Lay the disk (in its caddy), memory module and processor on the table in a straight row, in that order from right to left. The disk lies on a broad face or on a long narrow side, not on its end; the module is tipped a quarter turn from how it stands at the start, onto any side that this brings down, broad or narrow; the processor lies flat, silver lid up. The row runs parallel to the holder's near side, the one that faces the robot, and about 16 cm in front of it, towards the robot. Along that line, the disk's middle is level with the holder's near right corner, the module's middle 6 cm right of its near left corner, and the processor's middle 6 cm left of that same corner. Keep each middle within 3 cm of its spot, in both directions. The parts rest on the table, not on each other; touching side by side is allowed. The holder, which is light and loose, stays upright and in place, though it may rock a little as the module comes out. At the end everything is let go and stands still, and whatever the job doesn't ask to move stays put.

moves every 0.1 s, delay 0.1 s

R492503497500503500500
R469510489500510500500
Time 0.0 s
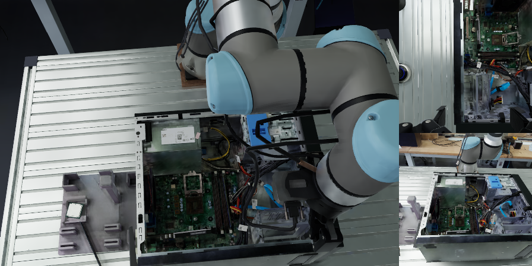C562 R545665296496600503493496600088

R434521479499520500500
R392533471499532499500
R404529475499528499500
R373538477498537499500
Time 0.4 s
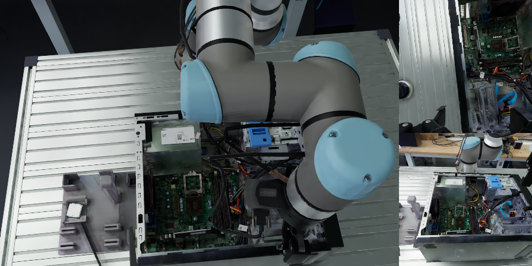C562 R532669291496600503507497600088

R402529485499528499500
R371538490498537499500
R399529495499529499500
R367538503498537499500
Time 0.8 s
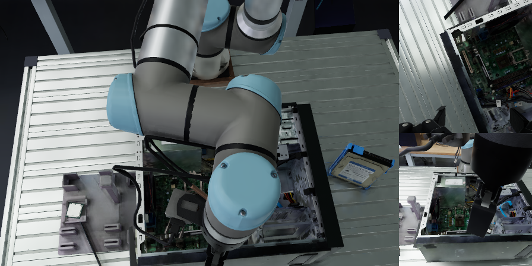C562 R505677286498600503533498594088

R397529505499529499500
R370537516498537499500
R401528515499528500500
R381534527498534500500
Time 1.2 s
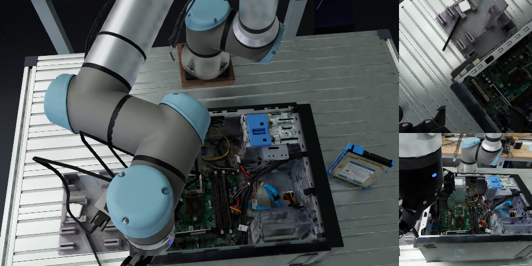C562 R477685286499600502558499582088

R374536536498536500500
R399529532499529500500
R404528535499528499500
R427522530499522499500
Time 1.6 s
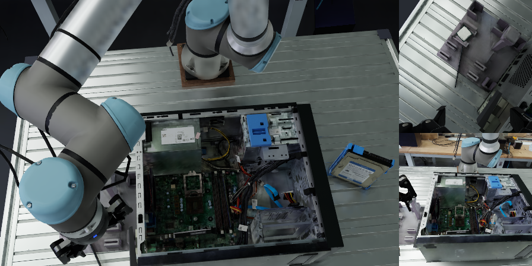C562 R449692291499600501578500563088

R449516522499516499500
R468510514499510500500
R483506508500505500500
R492503504
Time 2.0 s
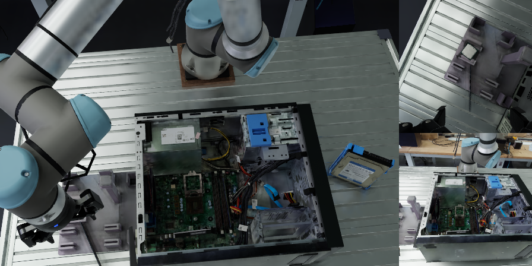C562 R435696296500600500586500551088

R497502502
R498501501
hold
hold
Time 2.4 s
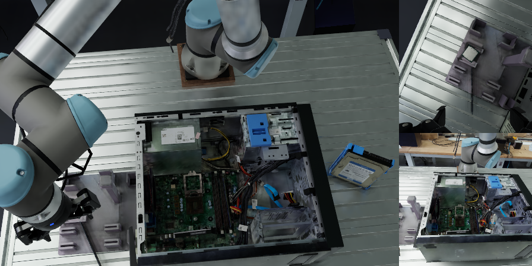C562 R433697297500600500587500550088

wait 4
R499518498
R497558496
R498596496
R500606498
R502586500
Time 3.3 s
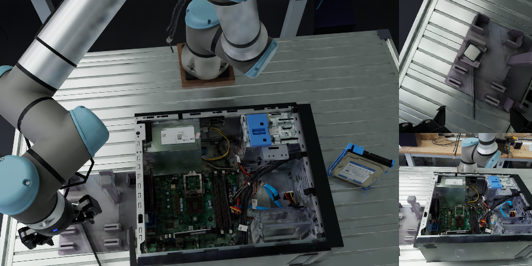C562 R432708296500600500587500550088

R503557501
R503532502
R502516501
R501508501
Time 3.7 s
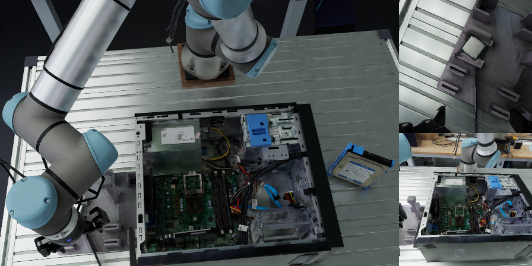C562 R433724296500600500587500550088

R501504501
R501502501
hold
hold
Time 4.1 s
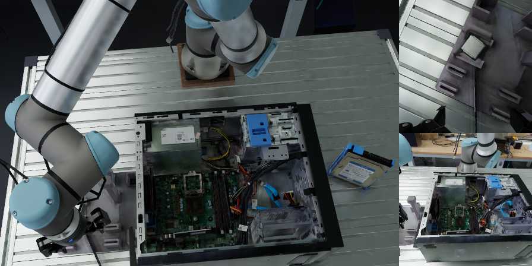C562 R433726296500600500587500550088

hold
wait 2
R500504500500499500460
R500508500500499500460
R500508500500499500460
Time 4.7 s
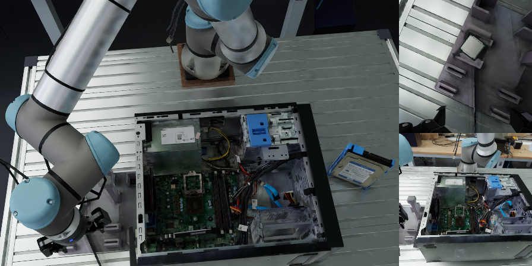C562 R433726297500600500587500550088

R500512500
R500513500500499500460
R500513500500499500460
R500513500500499500474
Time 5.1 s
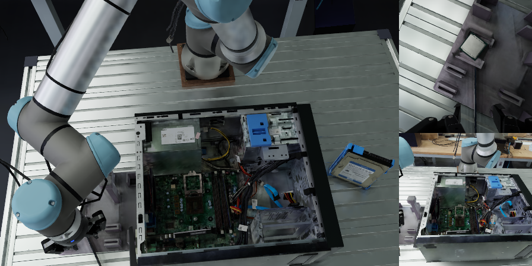C562 R433728297500600500586500550048

R500513500500499500475
R500512500500500500484
R500511500
R500509500
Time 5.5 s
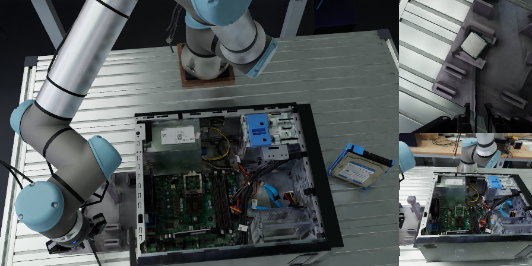C562 R433731297500600500586500551022

R500508500
R500508500
R500507500
R500507500
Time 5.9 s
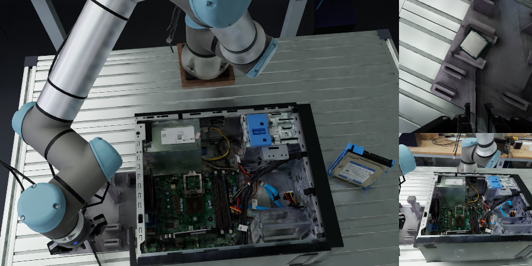C562 R433733297500600500586500551022

R500507500
R500506500
R500506500
R500505500
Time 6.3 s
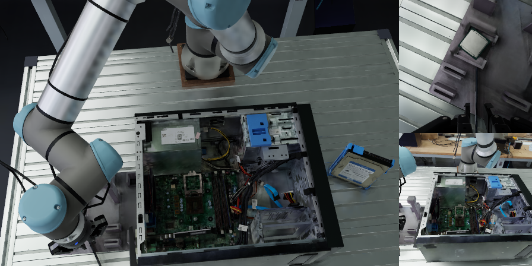C562 R433734297500600500586500551022

R500505500
R500505500
R500505500
R500505500
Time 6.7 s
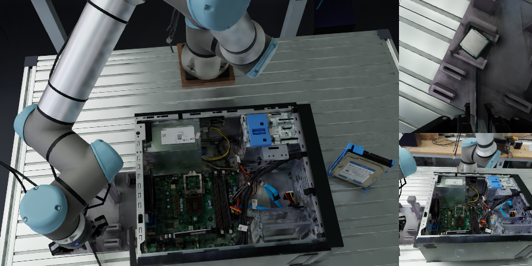C562 R433735297500600500586500551022

R500506500
R500505500
R500505500
R500505500
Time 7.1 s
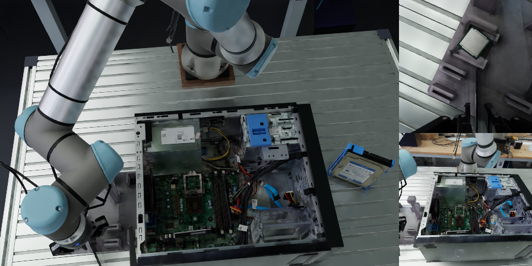C562 R433736297500600500586500551022

R500505500
R500504500500500500478
R500503501500500500478
R500502501500500500478
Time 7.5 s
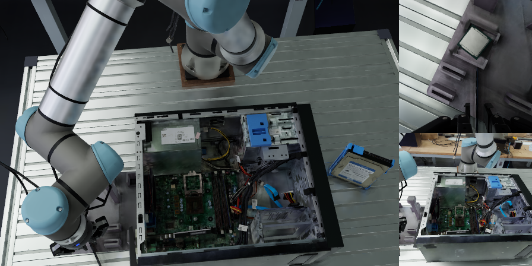C562 R433737297500600500586500551022

hold
R500501500500500500489
hold
hold
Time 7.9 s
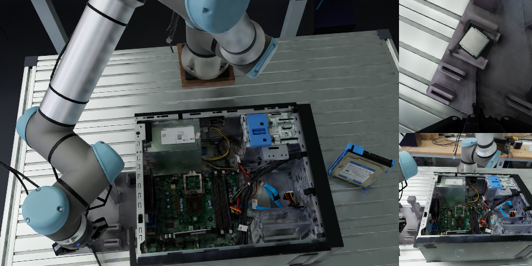C562 R433737297500600500586500551002

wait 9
R500495500
R500489500
R500479500
R500470500
R496460502
R494455505
R483451517
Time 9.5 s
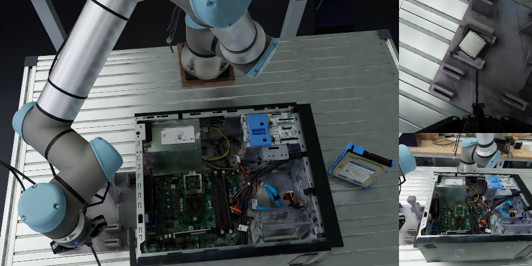C562 R433732297500600501586500551002

R472448528
R463446537
R457444543
R458447543
